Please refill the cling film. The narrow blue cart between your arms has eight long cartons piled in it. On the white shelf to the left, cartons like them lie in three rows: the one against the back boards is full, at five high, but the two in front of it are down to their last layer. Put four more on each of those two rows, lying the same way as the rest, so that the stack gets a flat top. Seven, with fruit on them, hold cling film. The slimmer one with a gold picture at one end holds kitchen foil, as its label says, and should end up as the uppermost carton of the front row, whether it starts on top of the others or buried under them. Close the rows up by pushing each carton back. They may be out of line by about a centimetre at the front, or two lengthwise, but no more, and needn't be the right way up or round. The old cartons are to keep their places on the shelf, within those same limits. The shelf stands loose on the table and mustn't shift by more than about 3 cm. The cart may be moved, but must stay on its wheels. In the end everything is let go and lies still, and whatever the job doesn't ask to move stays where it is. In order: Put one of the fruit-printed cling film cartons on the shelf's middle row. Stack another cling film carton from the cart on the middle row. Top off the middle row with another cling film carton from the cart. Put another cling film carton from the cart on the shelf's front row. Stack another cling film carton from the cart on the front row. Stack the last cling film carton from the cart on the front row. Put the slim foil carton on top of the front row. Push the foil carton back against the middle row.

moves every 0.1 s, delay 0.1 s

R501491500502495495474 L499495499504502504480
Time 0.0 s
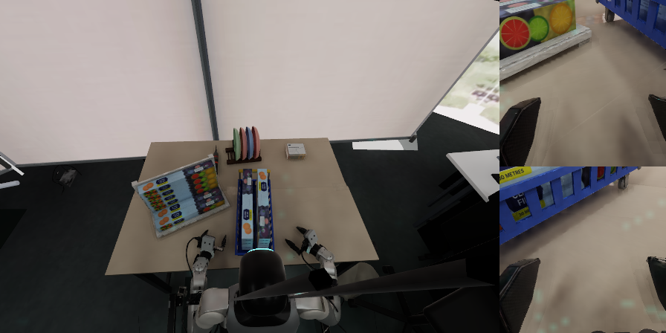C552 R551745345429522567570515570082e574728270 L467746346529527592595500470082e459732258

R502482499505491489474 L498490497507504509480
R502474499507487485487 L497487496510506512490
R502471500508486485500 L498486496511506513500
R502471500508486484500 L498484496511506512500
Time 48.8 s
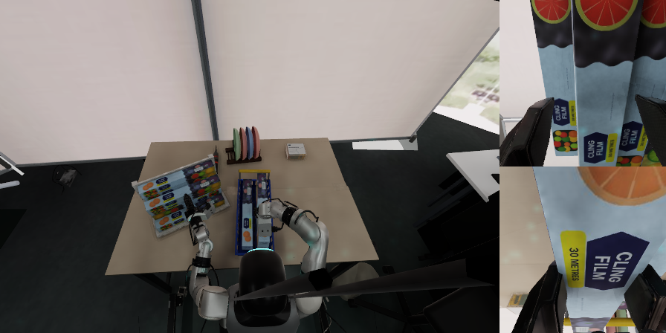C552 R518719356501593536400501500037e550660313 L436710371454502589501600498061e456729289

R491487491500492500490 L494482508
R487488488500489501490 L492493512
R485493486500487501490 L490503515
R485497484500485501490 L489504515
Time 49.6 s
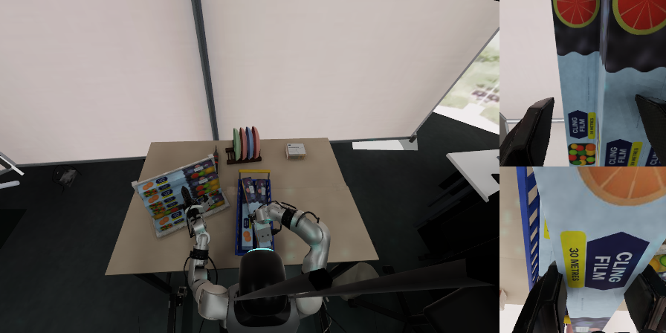C552 R511716349492594534403501475037e550658312 L433705376454502589500600498061e455725294

R486498494501485500490 L512496475501506501500
R487498496501485500490 L517494477502514501500
R487498497501485500490 L523496478501520500500
R487499497501485501490 L527497477501522499500
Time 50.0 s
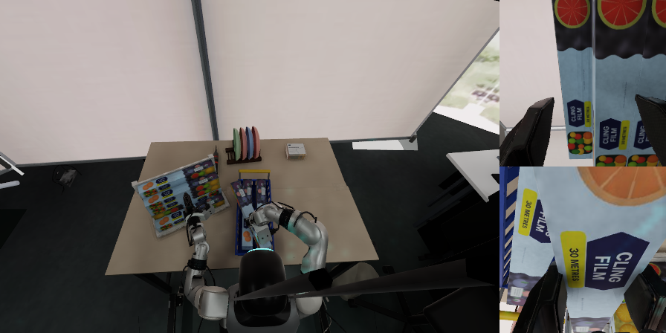C552 R506716346486594532409501458037e548658312 L438706368463503593499600497061e452727286

R488498498501486501490 L531500477502522499500
R488498499501486500490 L532502477502522499500
R488498499501486500490 L532503477502522499500
R488498500501486500490e496508506 L532504476502522500500
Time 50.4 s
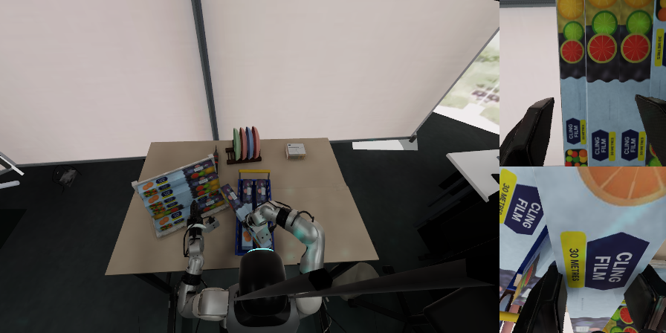C552 R502716345480594528418500443037e546659313 L449708361489503599499600497061e449728274

R489498501501486501490e496509506 L532504476502522500500
R488497501501485501490 L532505476501522500500
R488496501502485500490 L532505476501522499500
R488497501501485500490 L531506475501522499500
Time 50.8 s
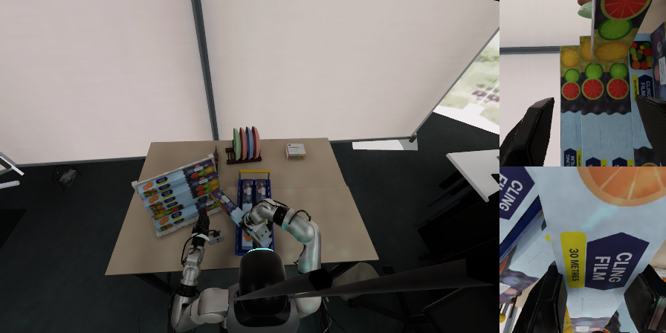C552 R498717345475594524429499429037e544662315 L461710352516502599499600498061e446726264

R489497501501486501490 L531507475501522499500
R490497502501487501490 L530508475500522499500
R494497502502492500490 L518506484499514499500
R497497502502497500490 L516506492499511499500
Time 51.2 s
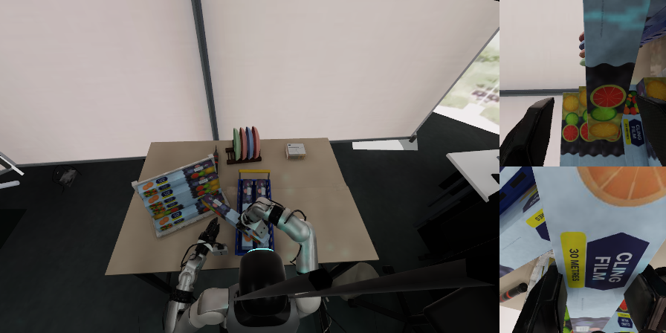C552 R494717344471594519442499419037e541664316 L473712344542501591498600500061e444722259

R499498501 L517506497499509499500
R499498500 L520509498498510499500
R499498500 L516509498498508499500
R498498500 L511508502498504500500
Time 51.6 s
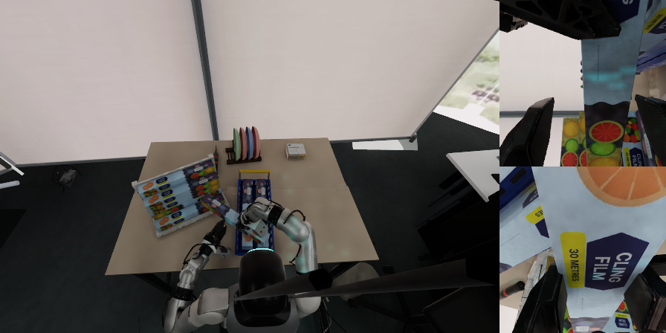C552 R494717345471594520443500418037e540664316 L480713343553500585499600501061e443722261

R499498500 L507507506
L504506508
L501507508497499500500
L501507508497499500500
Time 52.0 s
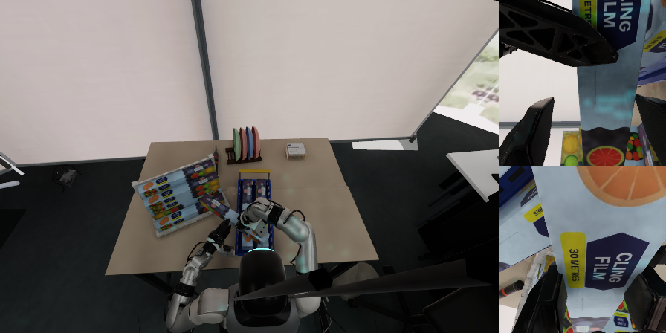C552 R494717344471594520443499418037e541664316 L484713345557499582499600502061e444723265

L501506508
L501506507
L499506505
L497506503
